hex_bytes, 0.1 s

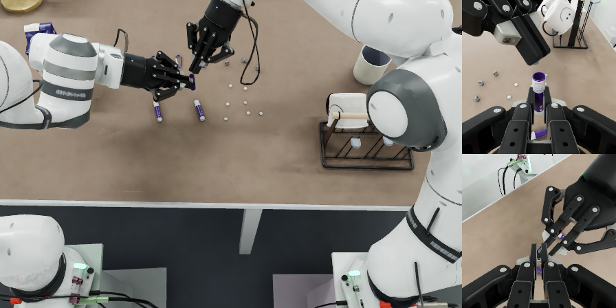R -74 813 577, -47 67 -57, -75 3 66, 7. L -93 864 570, 91 41 4, 5 0 -100, 12. Camera 998, 1 91 40, 100 -1 0

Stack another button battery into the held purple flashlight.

80080080080A807809FFF800800800800800800FFF
